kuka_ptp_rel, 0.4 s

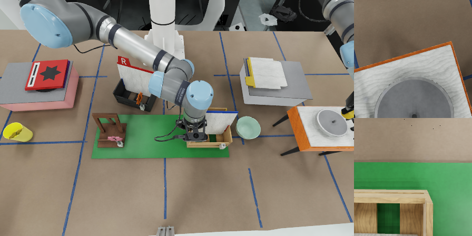R joints 37 -11 39 -81 116 64, 591 110 110, -3 1 -100, -3 -100 0, 7. L joints -85 -111 -93 -74 -136 12, 621 662 307, 0 0 -100, -35 -94 0, 37. Camera 853 14 801, -42 6 -91, 5 100 4

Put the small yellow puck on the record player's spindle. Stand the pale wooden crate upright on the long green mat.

R: PTP_REL {A1 -0.16, A2 -0.19, A3 -1.92, A4 3.06, A5 0.59, A6 0.44}
R: GRIP(0.5)
L: PTP_REL {A1 1.70, A2 0.40, A3 2.23, A4 -4.37, A5 0.25, A6 -2.39}
L: GRIP(0.0)
